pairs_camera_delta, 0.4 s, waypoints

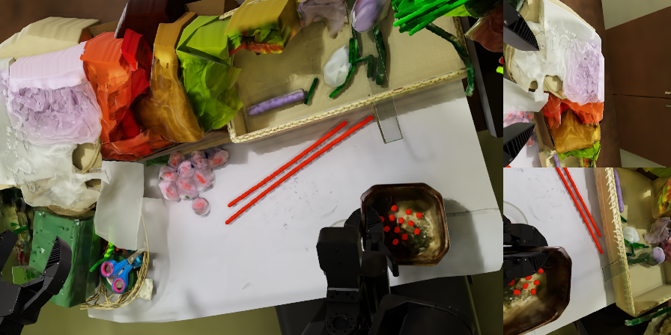R 176 78 772, 26 -59 77, 93 -6 -36, 5. L -331 95 790, 22 -87 45, 93 6 -35, 94. Camera 855, -36 10 -93

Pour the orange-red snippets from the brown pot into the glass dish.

R: position x=-42 y=+14 z=-15 rotation rx=-8.3 ry=-11.3 rz=+8.8 grip=-5
